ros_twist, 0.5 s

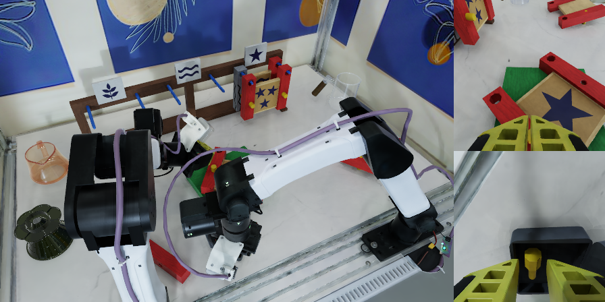R 123 82 27, 12 -11 -99, 72 69 1, 21. L 335 59 120, 15 -88 -45, -99 -16 0, 0. Camera -200 257 693, 65 -29 -70, -41 -91 0

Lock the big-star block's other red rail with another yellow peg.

right_twist: {linear: {x: 0.000, y: 0.000, z: -0.002}, angular: {x: 0.00, y: 0.00, z: 0.00}}
right_gripper: {position: 0.022}
left_twist: {linear: {x: 0.001, y: 0.000, z: -0.002}, angular: {x: 0.00, y: 0.00, z: 0.01}}
left_gripper: {position: 0.000}
